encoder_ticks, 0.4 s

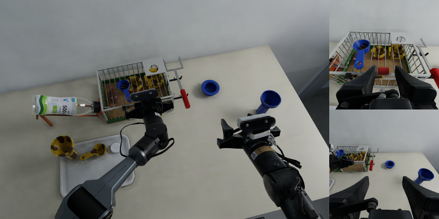R joints 1 54 -31 -4 11 4, 304 -302 258, 89 -1 -46, 0 -100 1, 75. L joints -49 143 -117 65 47 -90, 503 -66 133, 87 3 -49, 4 -100 1, 44. Camera 68 -40 864, 46 -10 -88, -21 -98 0
2059,2667,1693,2004,2178,2099,75,1491,3670,715,2786,2586,1019,44

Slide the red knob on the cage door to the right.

2059,2667,1693,2004,2178,2099,75,1496,3672,718,2782,2578,1030,9
